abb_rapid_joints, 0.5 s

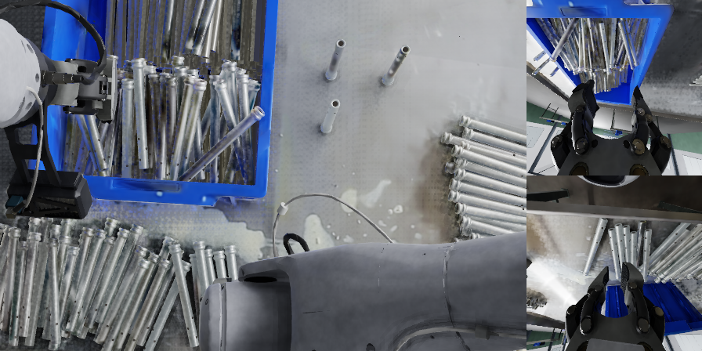R joints 33 -86 -35 -119 -68 -46 15, 237 22 44, 5 11 -99, -10 99 11, 21. L joints -70 -61 65 -106 106 -24 40, 435 200 225, 22 -13 -97, -3 99 -14, 60. Camera 248 -5 968, 16 1 -99, 9 -100 0
T_ROB_R: MoveAbsJ [32.6,-85.6,-35.2,-119.0,-68.2,-45.7,15.1], vmax, fine, tool0;
T_ROB_R: g_MoveTo 21.1;
T_ROB_L: MoveAbsJ [-69.9,-60.6,65.4,-106.5,105.9,-24.3,40.3], vmax, fine, tool0;
T_ROB_L: g_MoveTo 59.6;

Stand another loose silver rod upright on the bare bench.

T_ROB_R: MoveAbsJ [39.6,-96.2,-38.8,-117.7,-67.6,-43.3,12.4], vmax, fine, tool0;
T_ROB_R: g_MoveTo 20.5;
T_ROB_L: g_MoveTo 59.8;
